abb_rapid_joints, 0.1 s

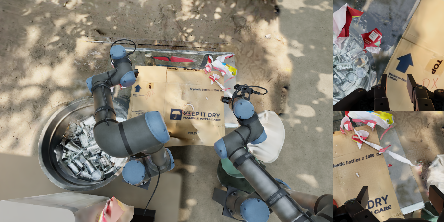R joints -43 -86 -118 -48 67 45, 510 -94 228, 48 -6 -88, -5 -100 4, 87. L joints -52 -102 -107 -61 90 0, 500 524 125, 0 -1 -100, 61 -79 0, 32. Camera 53 148 1246, 28 9 -96, 29 -96 0
T_ROB_R: MoveAbsJ [-42.6,-86.3,-118.1,-47.7,67.2,45.5], vmax, fine, tool0;
T_ROB_R: g_MoveTo 87.1;
T_ROB_L: MoveAbsJ [-52.0,-102.3,-107.1,-60.8,89.8,-0.3], vmax, fine, tool0;
T_ROB_L: g_MoveTo 32.1;

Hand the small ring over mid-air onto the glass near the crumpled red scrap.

T_ROB_R: MoveAbsJ [-31.8,-97.5,-120.0,-37.9,62.4,56.4], vmax, fine, tool0;
T_ROB_L: g_MoveTo 31.8;
